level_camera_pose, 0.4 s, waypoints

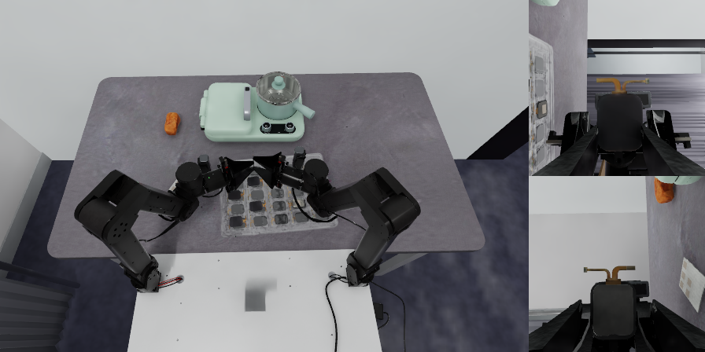R -10 747 446, -92 1 40, 0 100 -3, 54. L -31 744 435, 90 2 43, 1 -100 2, 34. Camera 916, 1 88 48, 100 -2 0
R497687361408501540500600497054 L492686359590502543501400502034

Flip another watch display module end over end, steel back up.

R497686362409500541499600499055 L492686359590501543501400501028
